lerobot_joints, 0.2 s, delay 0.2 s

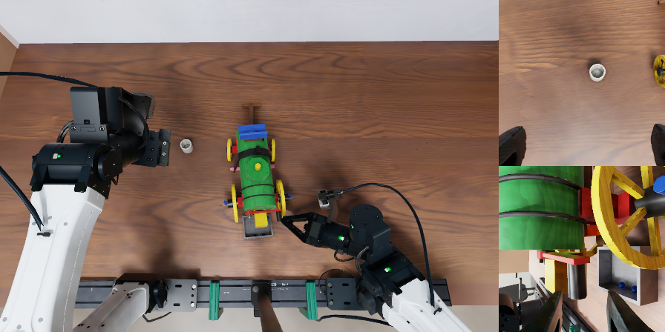R joints 26 40 3 5 -36 59, 162 -64 110, 36 83 -42, 2 -46 -89, 25. L joints 0 71 67 -54 3 6, 310 238 244, 54 -4 -84, -13 -99 -4, 80. Camera 56 27 794, 34 0 -94, 0 -100 0
{"right_j1.pos": 26.5, "right_j2.pos": 40.0, "right_j3.pos": 3.2, "right_j4.pos": 4.8, "right_j5.pos": -36.2, "right_j6.pos": 58.5, "right_grip.pos": 27, "left_j1.pos": 0.4, "left_j2.pos": 71.4, "left_j3.pos": 67.0, "left_j4.pos": -53.8, "left_j5.pos": 2.6, "left_j6.pos": 6.5, "left_grip.pos": 86}

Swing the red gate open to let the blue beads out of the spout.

{"right_j1.pos": 22.3, "right_j2.pos": 34.2, "right_j3.pos": 5.6, "right_j4.pos": -5.2, "right_j5.pos": -39.8, "right_j6.pos": 54.8, "right_grip.pos": 26, "left_j1.pos": 11.0, "left_j2.pos": 69.3, "left_j3.pos": 58.4, "left_j4.pos": -50.0, "left_j5.pos": 6.5, "left_j6.pos": 9.6, "left_grip.pos": 86}
